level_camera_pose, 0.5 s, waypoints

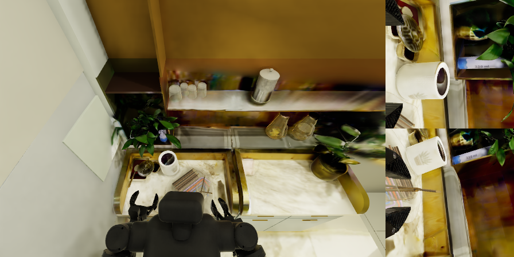R 143 1078 319, -35 15 93, 92 23 31, 41. L -271 1058 370, 13 24 96, 99 3 -14, 105. Camera 1255, 0 77 63, 100 0 0
R536769330465515593592523531041 L432765343513524596599503486105

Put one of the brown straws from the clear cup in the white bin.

R534770330464514592592524532040
